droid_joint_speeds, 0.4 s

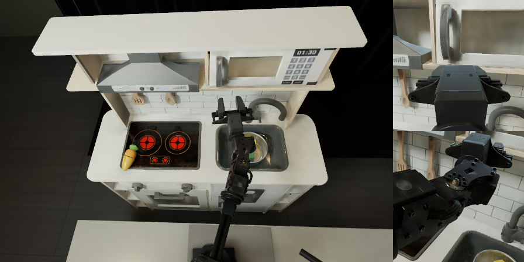R joints -19 -21 21 104 25 -103, 350 -57 329, 99 7 11, 7 -100 1, 32. Camera 0 -1 797, 50 5 -86, -1 -100 -7

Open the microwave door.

[0.20, 0.04, -0.22, 0.15, -0.16, -0.10, 0.34]
